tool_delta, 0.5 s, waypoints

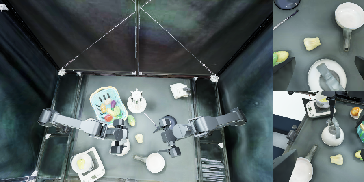R 108 910 102, -74 64 -21, -27 -1 96, 86. L -65 1025 130, 56 83 -6, -3 -5 -100, 83. Camera 1218, 0 92 38, 100 0 0

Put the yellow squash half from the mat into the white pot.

L491475646521465468499
